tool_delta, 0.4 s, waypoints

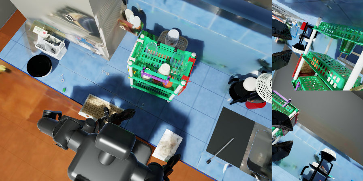R 277 1262 -90, 50 -47 73, 65 76 4, 26. L -12 1272 201, 92 -7 39, -22 -91 34, 26. Camera 1435, 0 96 27, 100 0 0

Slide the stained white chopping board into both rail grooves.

R488524350483473536502 L500500500500500500501
